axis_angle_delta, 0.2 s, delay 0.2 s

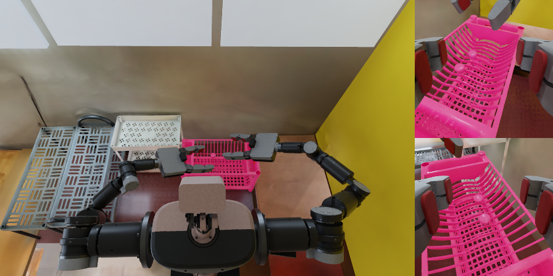R 508 -143 354, 34 79 -51, 92 -40 -1, 106. L 443 -23 352, 31 -85 -43, -94 -34 0, 106. Camera -151 -4 1473, 54 -2 -84, -3 -100 0

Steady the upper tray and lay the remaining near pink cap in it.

done
